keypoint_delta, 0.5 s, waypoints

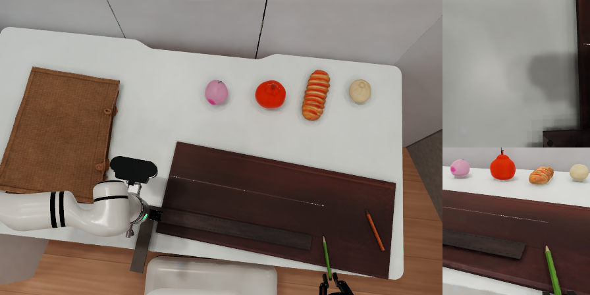R 272 952 -97, -9 47 88, 99 0 11, 21. L -188 944 60, 0 100 1, 98 0 -18, 32. Camera 971, 0 97 24, 100 0 0

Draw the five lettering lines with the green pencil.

R502503503521499503480499499 L500500500468500506532500494
